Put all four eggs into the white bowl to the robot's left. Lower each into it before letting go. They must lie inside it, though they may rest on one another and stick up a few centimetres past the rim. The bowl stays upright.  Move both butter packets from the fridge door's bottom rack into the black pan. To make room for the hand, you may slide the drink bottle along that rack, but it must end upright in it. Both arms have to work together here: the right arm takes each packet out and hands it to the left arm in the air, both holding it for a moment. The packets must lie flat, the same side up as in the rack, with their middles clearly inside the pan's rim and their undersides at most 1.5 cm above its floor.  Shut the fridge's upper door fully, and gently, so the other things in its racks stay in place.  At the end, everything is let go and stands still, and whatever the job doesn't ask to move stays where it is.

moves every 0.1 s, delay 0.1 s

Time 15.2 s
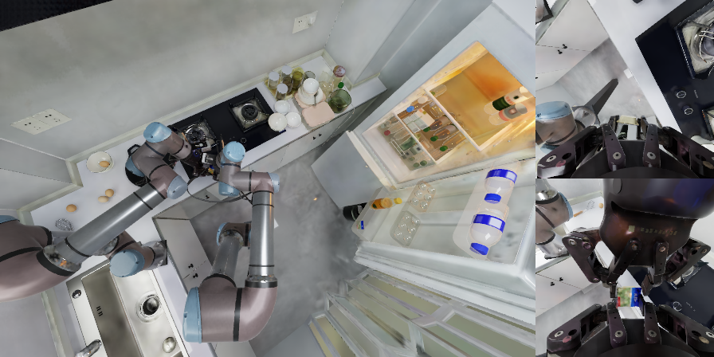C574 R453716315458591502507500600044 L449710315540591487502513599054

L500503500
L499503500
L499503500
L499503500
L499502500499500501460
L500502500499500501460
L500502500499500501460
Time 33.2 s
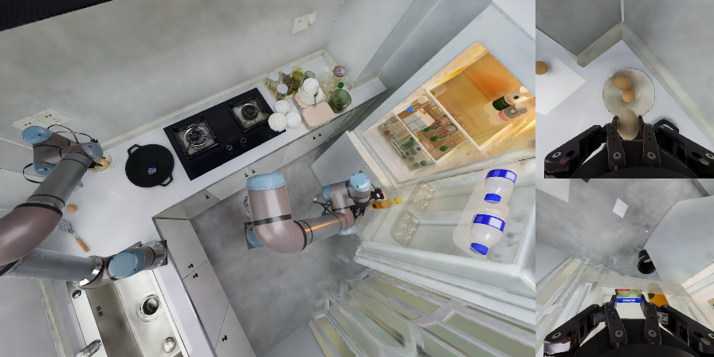C574 R653723268553579469550501587049 L285751334500600500515500599042

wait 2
R482500504501499503490 L488504508
R464499508502498505490 L476507516
R432498517504496510490 L465517522
R406497524505494514490 L459526525
R385497529506493517490 L467532520
R372496532506492519490 L477536514
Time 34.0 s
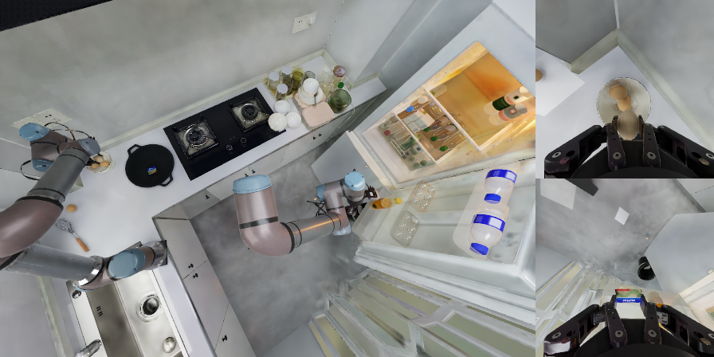C574 R639722271548583473547502588049 L278754339500600500515500599042

R365496533506492520490 L487529508
R361496533506492521490 L493521504
R360497533506492521490 L497513502500500500514
R359497533506492521490 L498507501500500500509
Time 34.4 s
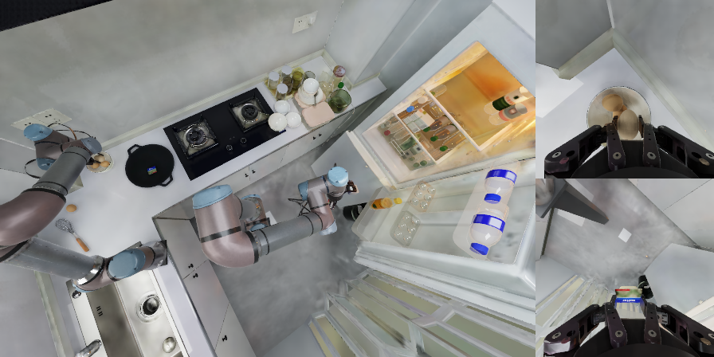C574 R604721280533592481539505592049 L273761341500600500515500599042

R358496532506492521490 L499487500500500500509
R358496532506492521490 L499469499500500500509
R358496532507492521490 L517450496499499498540
R358495532507492521490 L535436493499499497537
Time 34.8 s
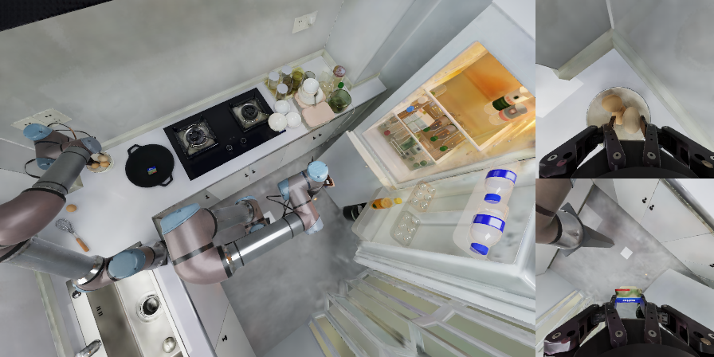C574 R570720288517598488532506595049 L273758341500600500515500599050

R358495532506492522490 L566436488498498495538
R359494531506492521490 L592440484497498493537
R359493531506492521490 L611446480496497492523
R359493531506492521490 L622451477496497491508
